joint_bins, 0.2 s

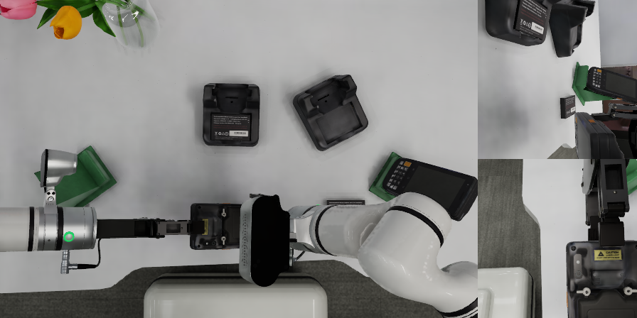R joints 28 113 -112 -91 -132 -82 136, 271 -26 123, 1 42 -91, 100 -4 0, 55. L joints -32 -94 138 38 34 71 -140, 272 71 149, -3 -90 -43, -1 -43 90, 56. Camera 296 -4 878, 10 -1 -99, -3 -100 0

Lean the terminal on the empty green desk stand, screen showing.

128 128 128 128 128 128 128 58 127 123 129 128 129 123 128 235
